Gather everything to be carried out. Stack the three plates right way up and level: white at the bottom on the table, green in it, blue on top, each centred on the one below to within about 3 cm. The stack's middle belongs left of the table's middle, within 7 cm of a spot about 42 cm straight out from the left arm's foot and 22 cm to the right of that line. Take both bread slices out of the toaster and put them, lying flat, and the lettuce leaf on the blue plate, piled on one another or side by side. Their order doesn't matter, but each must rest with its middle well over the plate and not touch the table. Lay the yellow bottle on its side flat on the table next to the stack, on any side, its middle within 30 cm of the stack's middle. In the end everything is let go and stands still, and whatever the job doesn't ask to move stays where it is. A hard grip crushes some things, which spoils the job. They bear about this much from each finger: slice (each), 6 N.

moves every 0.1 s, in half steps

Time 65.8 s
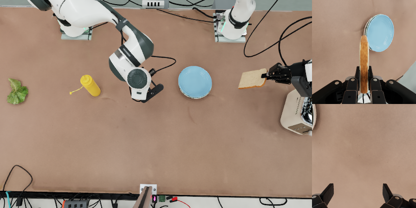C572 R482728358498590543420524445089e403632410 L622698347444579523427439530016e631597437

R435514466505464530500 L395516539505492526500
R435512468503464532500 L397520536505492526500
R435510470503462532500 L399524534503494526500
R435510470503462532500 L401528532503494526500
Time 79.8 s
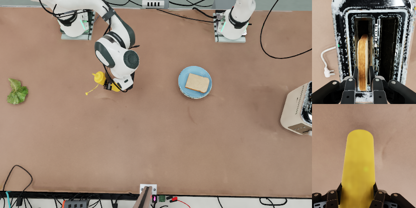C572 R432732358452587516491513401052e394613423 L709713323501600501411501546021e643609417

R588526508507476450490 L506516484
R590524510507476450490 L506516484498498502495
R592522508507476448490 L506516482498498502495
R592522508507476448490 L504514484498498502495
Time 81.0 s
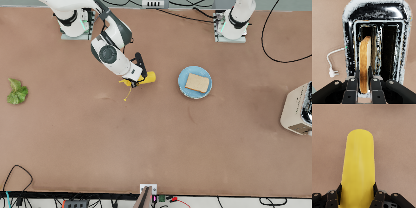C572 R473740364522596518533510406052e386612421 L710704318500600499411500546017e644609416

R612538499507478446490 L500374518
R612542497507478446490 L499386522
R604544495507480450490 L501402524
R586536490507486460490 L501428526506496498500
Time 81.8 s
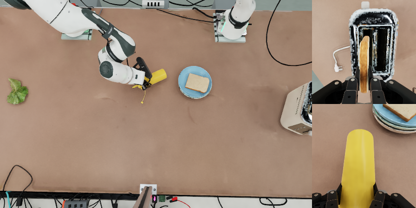C572 R489752367546585526546502411052e384624407 L709688317499600497411500546016e644607419

R540524481504498486490 L503480528506498496500
R538522481504498488490 L503480528506498496500
R536520481502498488490 L501478524
R534516481502498488490 L496480518
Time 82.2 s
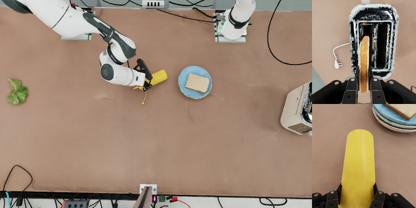C572 R490754367547584526547502411052e384627405 L710687319500600500411500545016e643607419

R532518481502498490490 L496488512
R532520483502498490490 L496496508
R532522481502498490490 L496506504
R530518481500498490490 L496510502
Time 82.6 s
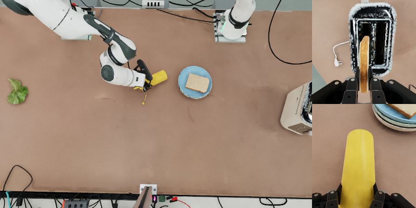C572 R490756367548584527547502412052e384628404 L710685321500600500411500545016e643606421

R530514481500498490490 L498508500
R530510481500498492490 L498504498
R530508481500498492490 L500500496
R530508481500498492490 L500498494
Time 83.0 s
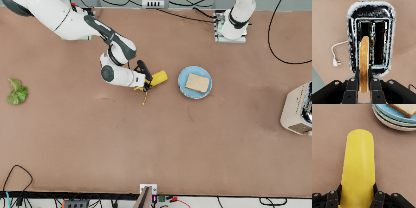C572 R490757366548584526547501411052e384629403 L709686321500600501411499545016e643606421

R530508481500498492490 L502498494
R528508485502498492490 L502498496
R522508489502500494490
R514506496
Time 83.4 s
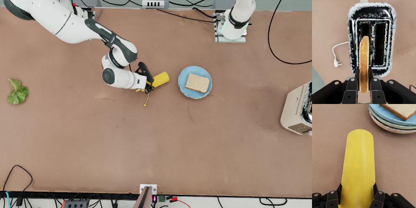C572 R493758364550582527547500412052e384631401 L709686321500600500411500545016e643606421

R506502498
hold
hold
R496500502
R496500502
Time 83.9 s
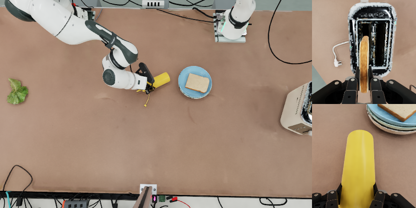C572 R494758364551582527547500412052e385632401 L710685321500600500411500545016e643606421

R496500502500498500537 L470494509502498508500
R496500502500498500537 L442488517506498514500
R496500502500498500537 L419482526508498520500
R496500502500500500528 L415482524506498520500
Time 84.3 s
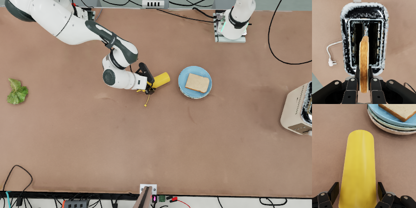C572 R494758364551582527547500412080e384633401 L704684323497600503410496544016e642605422

R496498502500500502516 L422484520504498520500
R486470496 L414490520505498524500
R476442491 L405492524507498526500
R466418485 L397494527507496528500
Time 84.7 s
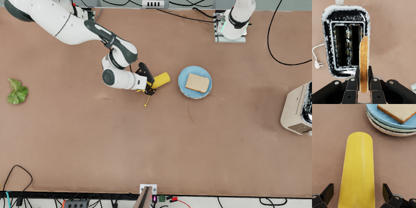C572 R494755363552581527547500412089e383632401 L693683326489599507411487543016e640603425

R450404485 L393494527507496528500
R438398487500502506500 L391494529507496528500
R416420498500508508474 L391498529507498528500
R398444510500516510474 L391500529507498530500
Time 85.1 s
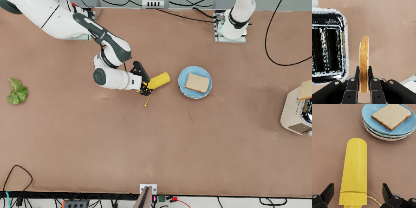C572 R488743358553580526546499411079e377625404 L679683330478597511412476541016e638601428

R385470523502522512475 L391504529507496530500
R377484529502526512491 L391506529507496530500
R377490527502526512500 L393506529507496528500
R377492525500526512500 L393508529507496528500
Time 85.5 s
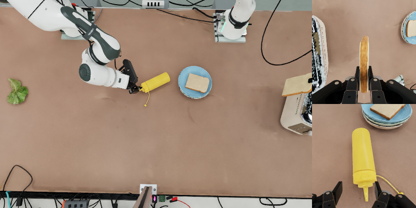C572 R474742359554581523536502407062e370618409 L665685334467593514415464538016e637600431

R377492523500526512500 L393510529507496528500
R378492521498528512500 L393510529507496528500
R378492521498528514500 L395512529507496528500
R376492519498528514500 L395512529507496528500
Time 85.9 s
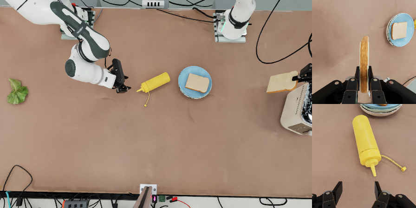C572 R460742359554582518525505403062e365612415 L650689339456588517419453535016e635598433

R378490519498528514500 L397510528507496528500
R376490519498528514500 L397512527507496526500
R374490519498528514500 L397512527507496526500
R376492517498528514500 L399512524507496526500
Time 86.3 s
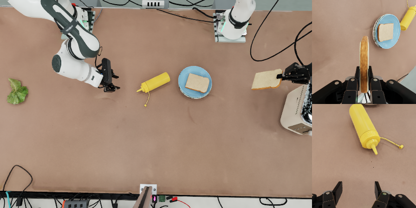C572 R445742359554583513513507401062e362607422 L636693343447582521424443532016e634598435

R376492517496528514500 L399512522507496526500
R376492517496528514500 L400514520507494526500
R378492517498528514500 L402514518505494526500
R376492517498528516500 L404518516505494526500
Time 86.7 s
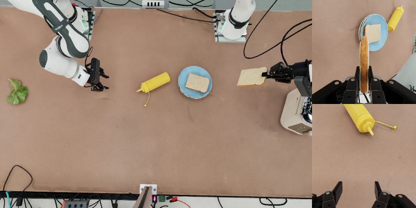C572 R430743360552585507500508400062e361603429 L622697348438574525431433527016e632597435

R376490517498528514500 L404520516505494526500
R378488517498528514500 L406520514503494526500
R376488517498528514500 L408524512503494526500
R376486517500528514500 L408528510503494526500
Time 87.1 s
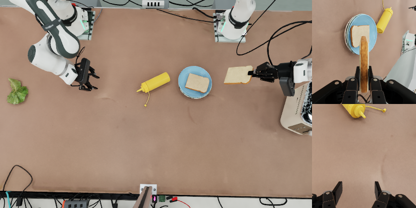C572 R415744360549587501488508401062e362600435 L609702353430566527438425522016e631597435

R378486517500528512500 L410530508501496526500
R380484517500528512500 L412536506501496526500
R380484517500528510500 L414540504501496528500
R384482519500528510500 L416546502501496528500
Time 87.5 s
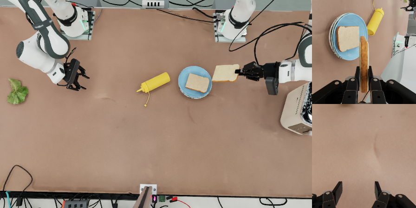C572 R400744360546589497476509403062e362598439 L596707358423557528445418518016e630598434

R384482519500530510500 L418552498503496528500
R384480519500530510500 L418556496503496528500
R388480519500530510500 L420556494503496528500
R388480519500530508500 L420560494503496528500
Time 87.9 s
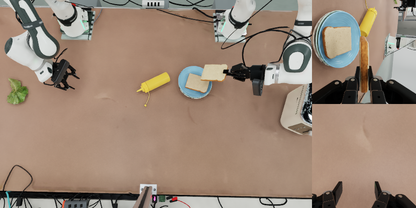C572 R385745360542590492464509407062e361597442 L584715361417548529454412513016e629600428

R388480519500530508500 L422562494503496530500
R390480519500530508500 L422562492501496528500
R390478519500530508500 L426566490501496528500
R392478519502530510500 L430570490501496526500
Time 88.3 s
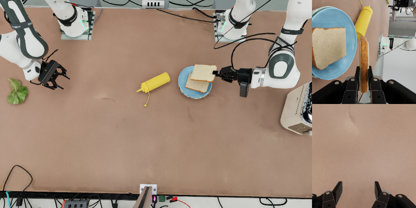C572 R370745360539591488453508412062e360597443 L574724365412538530463407509016e628605420

R390478521502530510500 L446570483499496522500
R388480521502530512500 L461568477498494518500
R391480523504530512500 L473564471496494514500
R388482521504532512500 L481552464494496512500
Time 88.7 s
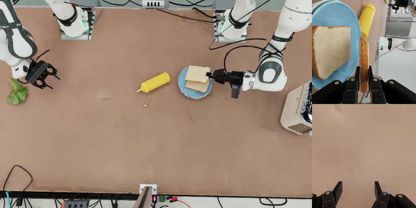C572 R355746361535592484443508418062e357597444 L569734368411533531467406506016e627610412

R388480519504532512500 L485544460492496512500
R390480517502532512500 L485538460492496510500
R392480513502532512500 L485528460492496510500
R392480511502532510500 L485518462492496510500
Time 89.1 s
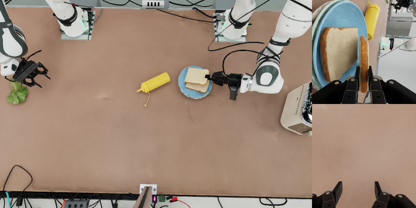C572 R340746362529594481433506426062e355597445 L569739367411532531468406506016e627613408

R394480507502532510500 L485512462492496510500
R392482505502532508500 L485506464492496510500
R392486503502532508500 L485506464492494510500
R392488501502532506500 L485504466492494510500
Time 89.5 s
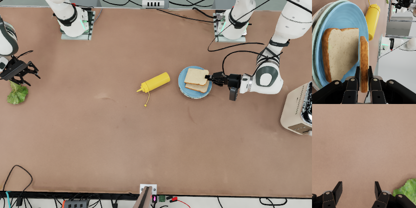C572 R325744364523595479425504435062e352597445 L569739366410532530468405507016e627614407

R392494499504532506500 L485504466492496510500
R392498497504534506500 L489506472494496508500
R392500497502534506500 L496506480498498506500
R392502495502532506500 L500502488
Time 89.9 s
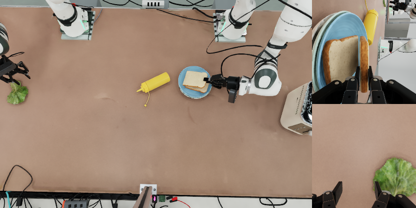C572 R311744364518596477417502445062e348598445 L567741363409531528471405509016e627616405

R396504497502530506500 L504498494
R404502496502528504500 L504492500
R420502496502524504500 L502490502
R434506496502520502500 L500490504
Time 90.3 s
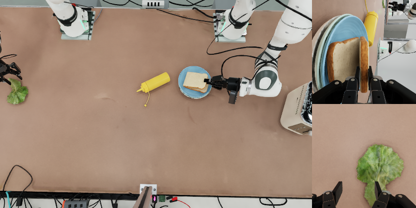C572 R299745364514596477412501453062e343600443 L568741362409529528472404508016e628617404

R444508495502518502500 L498492506
R452510497500516502500 L498494504
R456508497500514502500 L500494504
R462506499500512502500 L500496504
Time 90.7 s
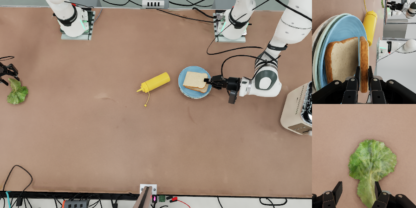C572 R294748364513596476410501456062e339601441 L568741362408529528472404508016e628617404

R464504499500512502500 L500496504
R464502499500512504500 L500496504
R466502501500510504500 L500496504
R468504501502510502500 L500496504
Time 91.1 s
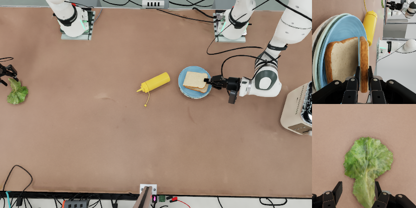C572 R291749364512596476409501458062e337602440 L568741362408529528472404508016e628617404

R474500501502508502500 L500496504
R476498501502508502500 L500496504
R480494500500508502500 L500496504
R482492500500508502500 L500498504
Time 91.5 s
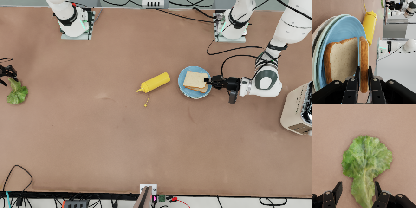C572 R290750364512596476410501457062e336603439 L568740362408529528472404509016e628617404

R482492500500508502500 L500500506
R482492500500508502500 L500502504
R484492500500508502500
R490494500500506502500
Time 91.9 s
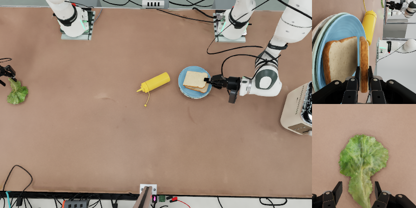C572 R288750364511596476408500460062e336603439 L568740363408529528472404508016e628616405

R498496500
hold
R504498500
R504498500
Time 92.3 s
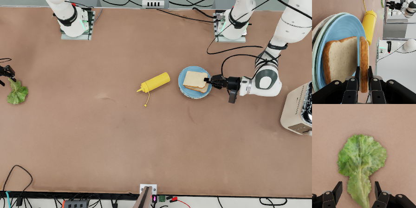C572 R288750364510596476408500461062e336603439 L568740363408529528472404508016e628616405

R504498502
R502498502
R502498504
R502498504
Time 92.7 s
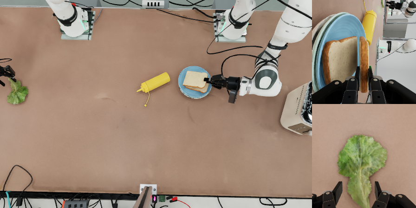C572 R288750363510597476408500461062e336603439 L567740363409529528472404508016e628616405

R502498504
R502498504
R502498504
R502498504
R502498504
R502498504
R502498504
R502498504
hold
hold
R500496500
R500496500
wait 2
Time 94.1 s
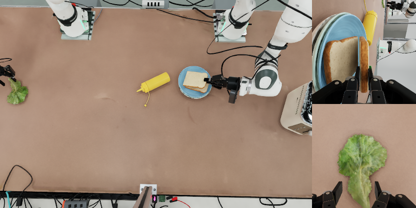C572 R288749364510597476408500461062e337603439 L568740363409529528472404508016e628616405

hold
hold
hold
R502518498 L500500500500500500512
R502536498 L500500500500500500512
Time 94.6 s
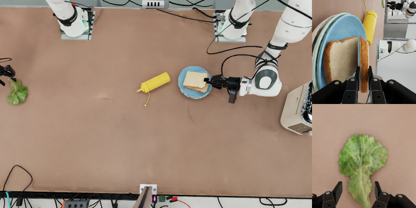C572 R288749364510597476408500461062e337603439 L568740363409529528472404508022e628616405

R500552496 L500500500500500500512
R500564494
R498568490 L528492493
R498566486 L556484485
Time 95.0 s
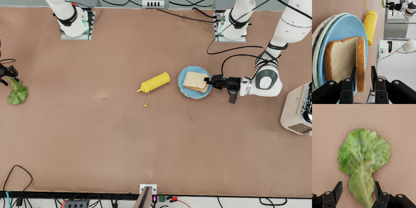C572 R289754366509597477408499462062e335604438 L569740362409530528471405509028e628616405

R498560482 L577476478
R496546480 L579450476
R495534476 L574430480
R493524476 L550438489
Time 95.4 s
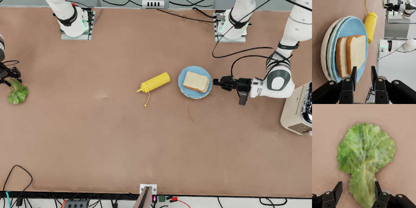C572 R289759367509597478408500462062e332606436 L580735358409531528470405509028e631615406

R493520474496498496460 L550438495
R493520474496498496460 L556440501
R493520474496498496460 L566440500
R495520478496498496460 L578438498
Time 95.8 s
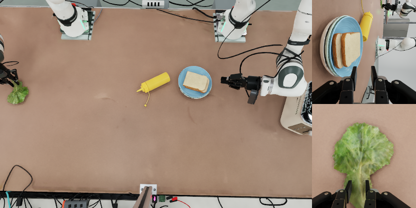C572 R288759365509597477408499461026e332607435 L588727357409531528470405509028e634612410

R496518484498498498472 L584438498
R498516490498500498477 L584438498
R498512490498500498479 L582440498
R498512490498502498479 L580440498
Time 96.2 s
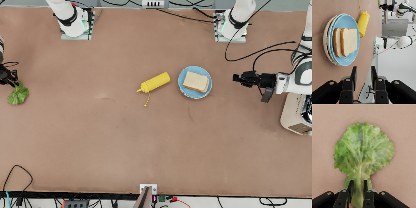C572 R288760365510597477408500461022e331608435 L601719357409531528470405509028e637610414

R498500490500502498479 L570448498
R498488490 L560456501
R498470492 L538472501
R500458494 L520484504
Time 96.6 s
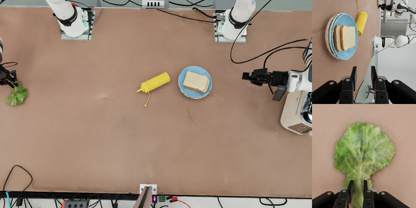C572 R288759363510597476408499460022e331607435 L609714356409531527470405509028e640609415

R502452500 L506490504
R504446506 L502494504
R506446512502502500480 L502494504
R506448516504502500481 L502494504
